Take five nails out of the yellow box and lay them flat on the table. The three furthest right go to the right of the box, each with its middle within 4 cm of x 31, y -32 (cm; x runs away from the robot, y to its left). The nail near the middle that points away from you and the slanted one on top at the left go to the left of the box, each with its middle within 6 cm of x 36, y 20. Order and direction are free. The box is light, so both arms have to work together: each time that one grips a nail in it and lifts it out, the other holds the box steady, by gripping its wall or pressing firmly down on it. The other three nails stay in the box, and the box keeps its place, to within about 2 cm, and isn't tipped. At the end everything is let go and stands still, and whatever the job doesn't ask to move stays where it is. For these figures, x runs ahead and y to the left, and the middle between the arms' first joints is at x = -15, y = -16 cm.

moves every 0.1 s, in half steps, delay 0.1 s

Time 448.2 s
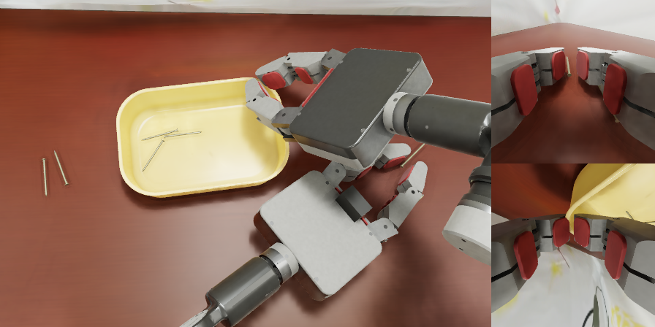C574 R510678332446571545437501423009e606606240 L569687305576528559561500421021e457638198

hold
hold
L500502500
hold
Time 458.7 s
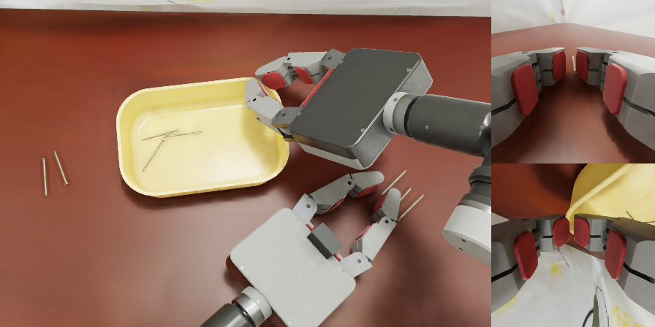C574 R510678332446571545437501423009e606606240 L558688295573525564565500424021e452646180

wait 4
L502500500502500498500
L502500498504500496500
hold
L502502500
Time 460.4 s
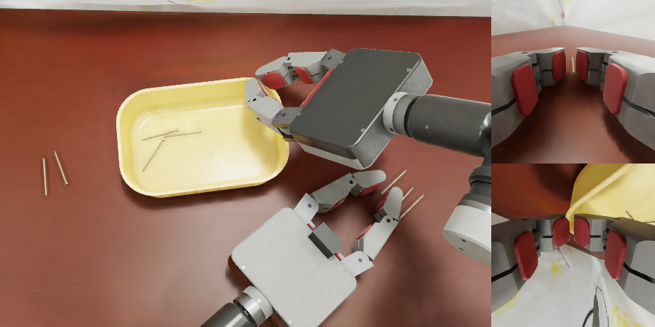C574 R510678332446571545437501423009e606606240 L559688295574522564565500424021e453645181

L500498502496500504500
L502494502493500509500
L504494498494500506500
L504496496
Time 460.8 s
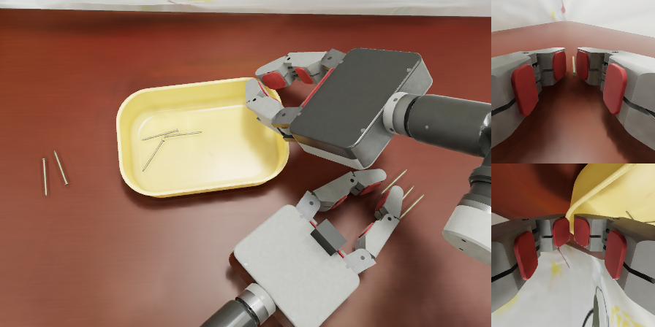C574 R510678332446571545437501423009e606606240 L559688295573527563566500425021e452645181

L502500496
L500504498
L500504500
hold
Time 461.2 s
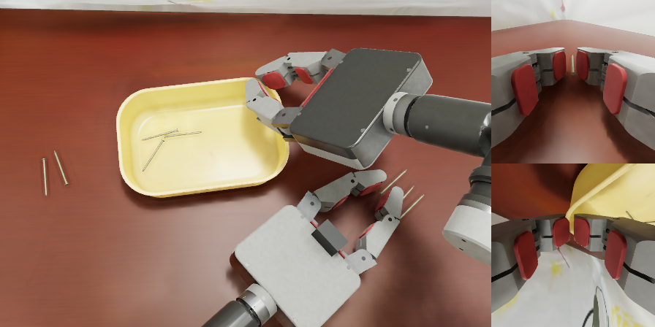C574 R510678332446571545437501423009e606606240 L559688295572528563566500425021e452645181

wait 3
L502500498
L500500496
hold
hold
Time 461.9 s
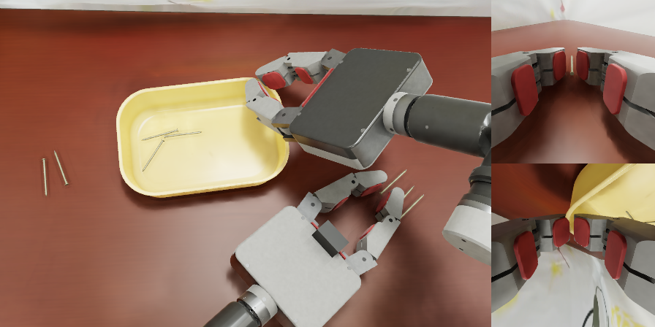C574 R510678332446571545437501423009e606606240 L559688295572527563566500425021e452645180

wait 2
L502500500500500502490
L502502500500500500490
hold
L500502500
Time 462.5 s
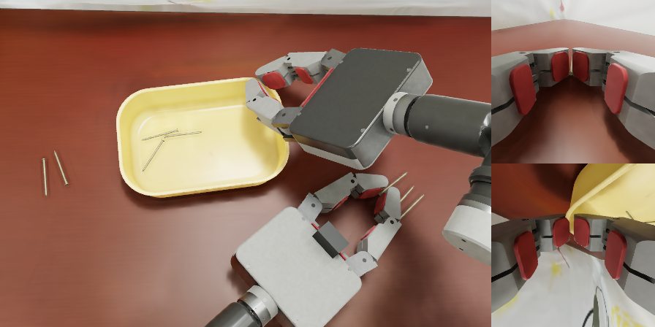C574 R510678332446571545437501423009e606606240 L560688295573528563566500424010e452645180

hold
hold
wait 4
L500498500
L500494500
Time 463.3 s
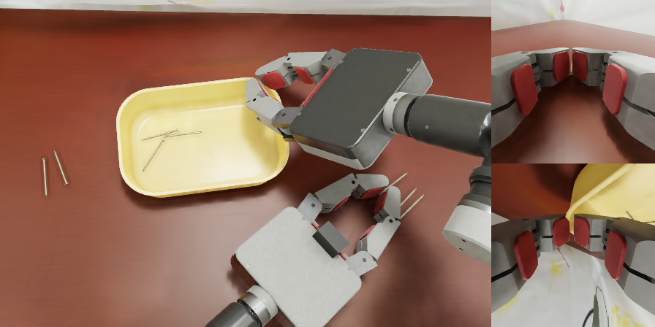C574 R510678332446571545437501423009e606606240 L560688295573527563566500425010e452645180

L500492500
L500494500
L500492500
L500490500
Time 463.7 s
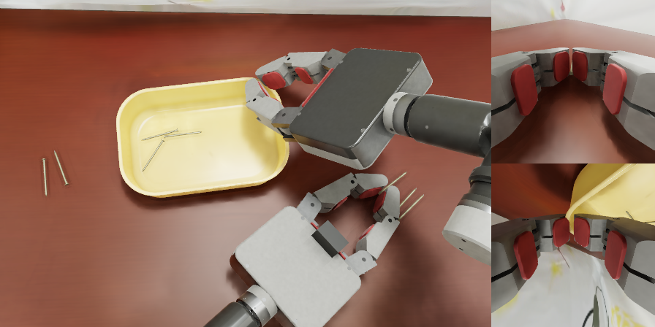C574 R510678332446571545437501423009e606606240 L559688295572528563566500425010e452646180

L500490500
L500490500
L500494500
hold
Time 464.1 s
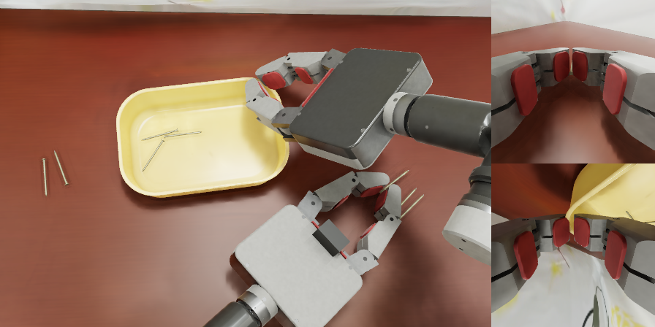C574 R510678332446571545437501423009e606606240 L559686295572528563566500425010e451646180

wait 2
L500498496498498502500
L499496492496498504500
L501496492
L502496494498500502500
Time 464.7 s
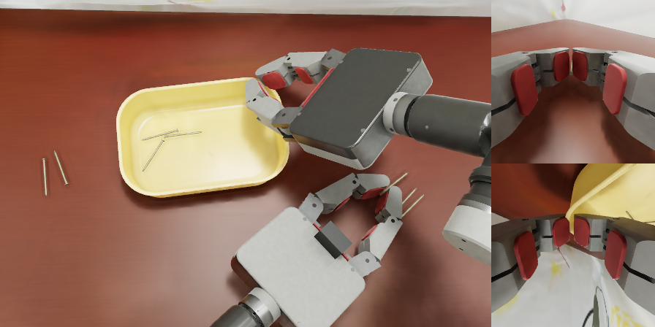C574 R510678332446571545437501423009e606606240 L559685294571530563566500425010e451646179

L502498494496498504500
L502496494
L502498494
L500502496498498502500
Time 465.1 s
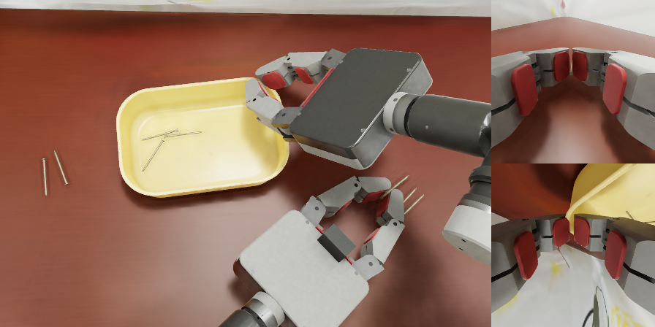C574 R510678332446571545437501423009e606606240 L559685293570533563567500426010e451646178

L500504496496498504500
L502500496
L502502496498500502500
L500504498496498504500
